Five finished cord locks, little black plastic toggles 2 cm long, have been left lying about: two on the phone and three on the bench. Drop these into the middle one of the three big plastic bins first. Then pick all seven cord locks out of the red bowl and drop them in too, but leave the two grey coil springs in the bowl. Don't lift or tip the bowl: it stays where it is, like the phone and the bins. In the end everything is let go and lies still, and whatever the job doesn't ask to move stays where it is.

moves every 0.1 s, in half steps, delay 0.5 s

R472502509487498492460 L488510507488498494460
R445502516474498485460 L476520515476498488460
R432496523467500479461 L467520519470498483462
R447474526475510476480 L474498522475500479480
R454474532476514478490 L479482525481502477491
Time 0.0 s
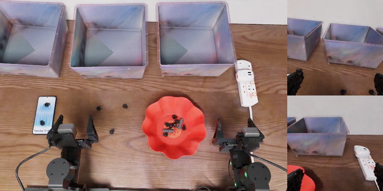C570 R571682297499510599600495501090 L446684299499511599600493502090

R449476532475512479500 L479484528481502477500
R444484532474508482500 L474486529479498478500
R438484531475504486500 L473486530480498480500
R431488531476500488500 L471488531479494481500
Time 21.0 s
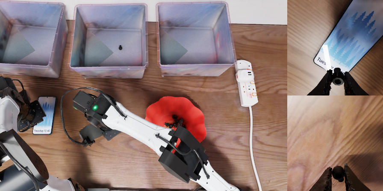C570 R468717295495600499443498582014 L402715302496600502585502553014

R527426587517552520490 L568430599517520500490
R525430584517552523490 L561454586512518499490
R525432584515550524490 L553474575507516500490
R518446561511538519490 L535492551504510499490
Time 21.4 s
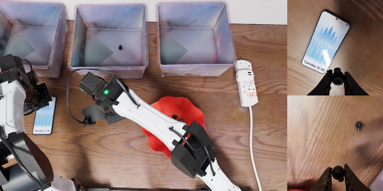C570 R471705309487599510463486592014 L411701316496599511591500542014

R516446563514538522490 L536496553504510499490
R515446568513542525490 L541494559506512501490
R515456554510534520490 L537498550504512499490
R520456560509538523490 L541500552504512502490
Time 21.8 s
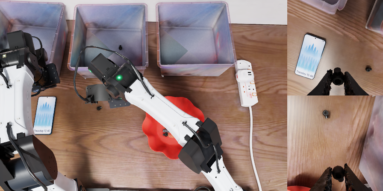C570 R474696322482596521488477596014 L421688329496598521595497530014

R518456569512540526490 L544500560506514501490
R519454580511546532490 L552504571507518502490
R525456584511548534490 L556508573508518504490
R523466585510548537490 L555512574508518504490
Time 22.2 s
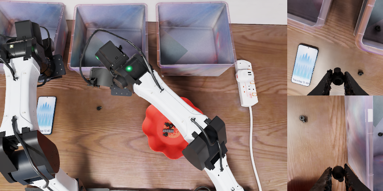C570 R476690331477593529505471596014 L425685336497597525597497525014

R524480579507548537490 L554514577511520504490
R528498571502546536490 L554518577510520507490
R529512566497544537490 L554520577510520507490
R529520566496542538490 L556522576510520507490
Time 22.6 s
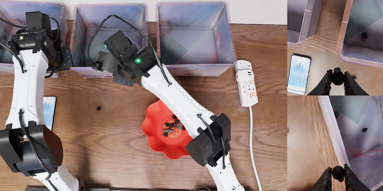C570 R478685341472588538524469592014 L431683343498596529598496518014

R528524564495538541490 L553524575510520507490
R520526537494528529514 L536522553506514508517
R516532511489516516511 L522518533502508506517
R505524496490508507509 L510514520502504506514
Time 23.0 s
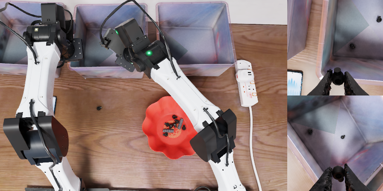C570 R481680358465577554553469579014 L440683355501594535600496508014

R499514496495504506500 L507512517501504504500
R499514496495504504500 L506514515501504504500
R502514496495504504500 L509514516
R518498477488504501500 L509504496496512508500
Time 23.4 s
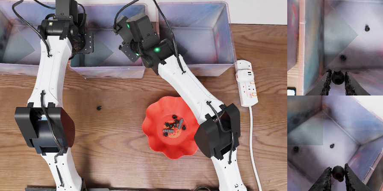C570 R485680368462569562570478568020 L447685363503592539600497500023

R531482457484506499500 L510492473493520510500
R542466442483506497500 L507480455492526513500
R545454440486508498500 L504470448495530514500
R548466437486508498500 L505464436495532514500
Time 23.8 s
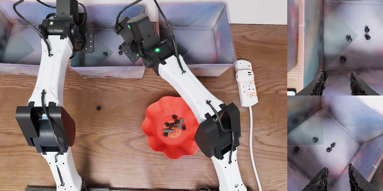C570 R485682368462569561572480567025 L447685364502592540600498499030

R549488434485508496500 L507462428495534514500
R550508433484508495500 L508472427495534514500
R549518434482508493500 L507484425492536513500
R547524433482506493500 L506496424490536513500
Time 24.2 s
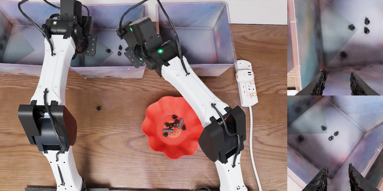C570 R490681360465576555573485567025 L448687361501594535599502490030

R546526434482506493500 L504502425490536513500
R544530435482506493500 L505508426491534512500
R542534436484508495500 L507512428492534509500
R542540436484508495500 L506518434493532508500
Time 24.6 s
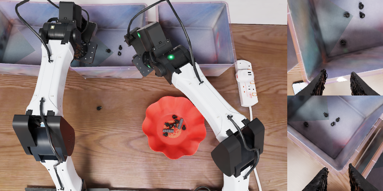C570 R497678349469581550575489565025 L449683352501595532596508474030

R541542438485506493500 L506524441493532508500
R539542441485506493500 L507528442493530508500
R537544443486506495500 L507532445495530506500
R537546443486506495500 L506534448494528505500
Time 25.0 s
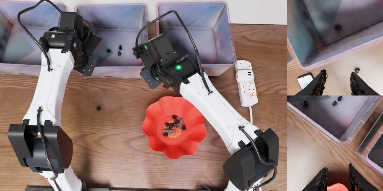C570 R504682337473586543577492564025 L450685342500597525589511457030

R536546444488506494500 L505536449494526505500
R536546444488506494500 L506540454495526504500
R535546447488506494500 L506542454495524504500
R538548447488506494500 L505544456492524503500
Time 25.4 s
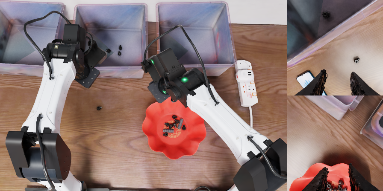C570 R512689326478591535579495562025 L451691334500598521581512443030

R536548448488506494500 L506544458492522503500
R537550445487506492500 L504546462492522503500
R534550445487506492500 L504550462491520502500
R524534465491504494500 L503534470494514502500
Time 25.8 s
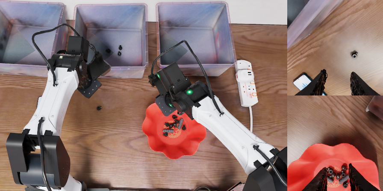C570 R518697316482594529580497559025 L451698328500599517573512433030

R522530469492504496500 L504534472493514500500
R520530470495504496500 L504536475493512500500
R522532466492504496500 L504542472490512500500
R515524477494504495500 L504536472490508500500
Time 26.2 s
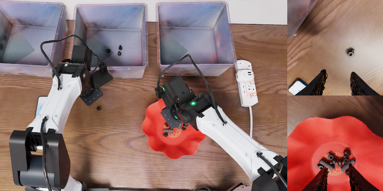C570 R524705307486596522582499557025 L452706324500599513565510425030

R511520482495502496500 L504538472490508500500
R513518483 L504536475490506500500
R513520480495500496500 L502536476490506500500
R511518484 L502534476490506500500
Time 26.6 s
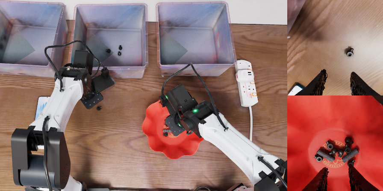C570 R528710301489598518584499555025 L452710323499599513560511421030

R509516486 L502532476490506500500
R509516486496502498500 L502530476490506500500
R509514486 L504530475490504500500
R509514488 L504528475490504500500
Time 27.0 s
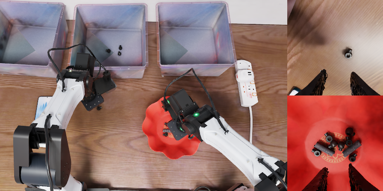C570 R530712298490598516585500553025 L452713322499599512557510418030

R506510491 L502526476492502499500
R502508496 L501522477492502499500
R502506499 L501520477492500499500
R502506499 L501518477492500499500
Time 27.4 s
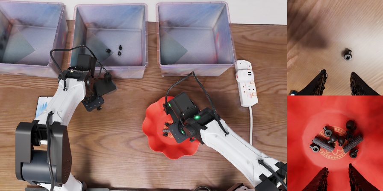C570 R532715295491599515585500553025 L452716322499599510555509417030

R503506498 L501516477492500499500
R502506499 L501516477492500499500
R500506497 L501514482494500499500
R502506499 L502510486
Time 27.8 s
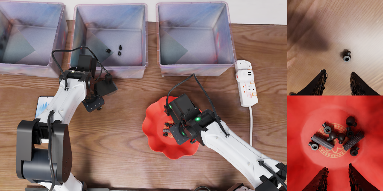C570 R533715294491599514585500552025 L452717322499600509553508416030

R502506499 L502504493
R502504499
hold
hold
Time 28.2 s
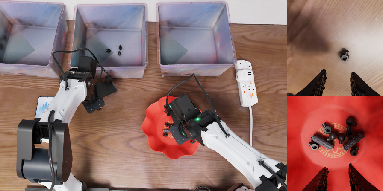C570 R533715294491599514585500552025 L452718320499600507553507416030

hold
hold
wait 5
R505502504498488491507 L507526502495500494500
R512502506498476484507 L514552502490500490500
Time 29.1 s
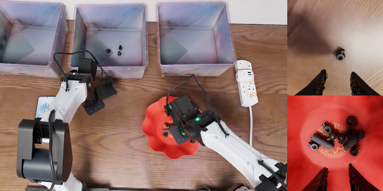C570 R533716294491599514585500552025 L452719319499600506553505416030

R517500513497468480500 L512564496486500491500
R515488527502462479500 L507560492485500496500
R511484534505460479500 L501536494492500499500
R513484535505458479500 L499522498
R517486533502458479500 L498510501
R518486531502458479500 L499508498
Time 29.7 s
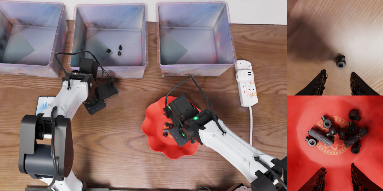C570 R534718292495599509582499557031 L454724320502600504553502415030

R513486530504470485500 L498508497
R507486527506482491500 L498506497
R504484522506492495500 L498506497
R503484520505496496500 L498506497
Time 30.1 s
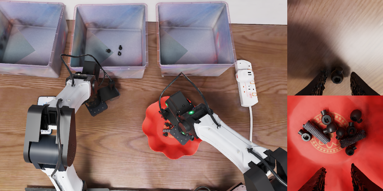C570 R536719294504600506569493572031 L454729319503600500553498415030

R501484519506498498500 L498506497
R500484520506500498500 L499504498
R499488516 L499502498497500500470
R500492510 L499502498497500500470
